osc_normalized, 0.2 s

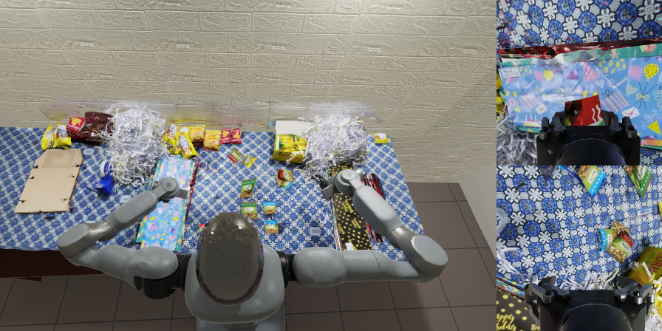R 420 -404 159, 34 17 -92, 79 49 38, 101. L 440 358 111, 35 25 -90, -93 22 -30, 62. Camera -90 -27 1339, 48 -3 -88, -4 -100 1

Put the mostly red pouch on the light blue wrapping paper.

[0.000, 0.000, 0.000, 0.000, 0.000, 0.000, -0.99, 0.002, -0.003, -0.108, -0.058, 0.035, 0.088, -0.17]
